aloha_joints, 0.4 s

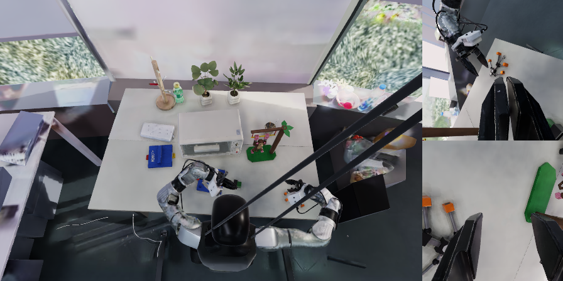R joints -11 -91 12 32 5 -70 41, 246 -286 104, 43 51 -75, 66 39 64, 41. L joints -60 49 -28 -16 -28 -15 -71, 191 -27 220, -26 -89 -37, -44 45 -78, 0. Camera -84 47 1137, 47 3 -88, 5 -100 -1
[-1.048, 0.850, -0.490, -0.285, -0.485, -0.261, -1.236, 0.00, -0.191, -1.585, 0.206, 0.557, 0.080, -1.214, 0.717, 0.50]

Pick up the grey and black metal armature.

[-1.048, 0.850, -0.490, -0.285, -0.485, -0.261, -1.236, 0.00, -0.184, -1.595, 0.046, 0.513, -0.342, -1.273, 0.629, 0.49]
